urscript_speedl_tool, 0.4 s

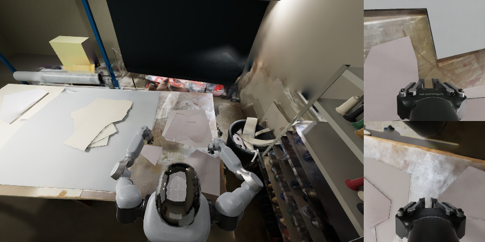R 298 1234 702, -6 96 28, 20 29 -94, 14. L -259 1234 794, 7 96 27, 23 -28 93, 20. Camera 1260, 2 75 66, 100 -3 0

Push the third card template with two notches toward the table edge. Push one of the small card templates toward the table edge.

speedl(in_tool([-0.001, 0.003, 0.005, 0.00, 0.00, 0.00]), a=5) # right
rq_move(217) # right
speedl(in_tool([0.000, 0.000, 0.002, 0.00, 0.00, 0.00]), a=5) # left
rq_move(208) # left
